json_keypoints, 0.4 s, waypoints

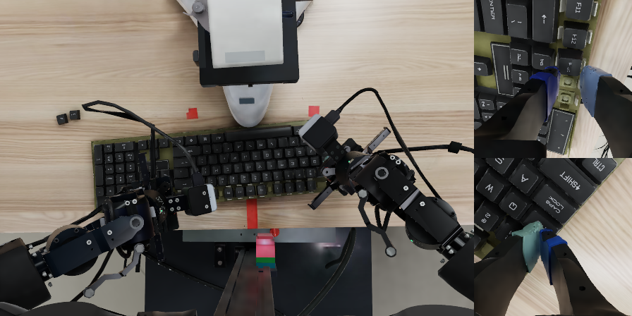R 197 -135 39, 19 17 -97, 70 -71 2, 0. L 136 146 49, 12 -5 -99, -98 -15 -11, 15. Camera 147 -7 853, 7 4 -100, -1 -100 -4
{"right": {"points": [174.0, -155.2, 155.3, 190.4, -127.4, 39.2, 204.4, -141.7, 39.5]}, "left": {"points": [122.1, 152.6, 168.0, 118.7, 143.5, 47.1, 153.4, 148.9, 50.8]}}

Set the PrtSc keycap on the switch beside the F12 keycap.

{"right": {"points": [173.9, -155.2, 155.2, 190.2, -127.4, 39.2, 204.3, -141.7, 39.5]}, "left": {"points": [123.6, 154.7, 168.4, 118.3, 148.7, 47.6, 149.1, 154.2, 50.1]}}
